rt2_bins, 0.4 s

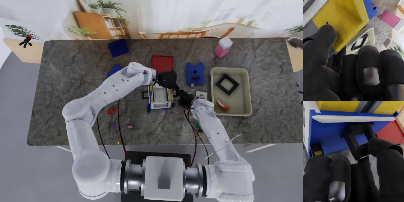R 477 -92 84, 81 58 -6, 7 0 100, 10, tips -2 -135 206, 2 -144 192, -25 -123 111, 3 -113 108, 6 -116 93. L 484 -40 169, 0 -13 -99, 9 -99 13, 8, tips 25 145 191, 31 157 180, -4 137 98, 19 125 96, 23 129 78. Camera -14 32 1277, 34 2 -94, 4 -100 0

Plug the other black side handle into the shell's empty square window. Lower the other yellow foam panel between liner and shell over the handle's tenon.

0 128 128 128 128 128 128 255 128 128 128 128 128 128 128 128 128 128 128 128 128 128 128 128 128 122 128 128 128 255 128 128 128 128 128 128 128 128 128 128 128 128 128 128 128
